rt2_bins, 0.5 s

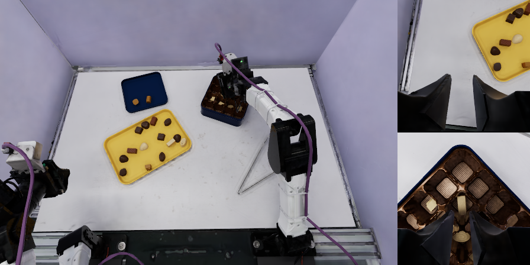R 574 -153 69, 65 27 -71, 38 -92 0, 22. L 197 358 211, 84 8 -54, 9 -100 0, 30. Camera 25 -43 803, 44 1 -90, -1 -100 -1

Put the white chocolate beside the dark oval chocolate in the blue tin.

0 109 150 176 131 111 163 119 128 128 128 128 128 128 164
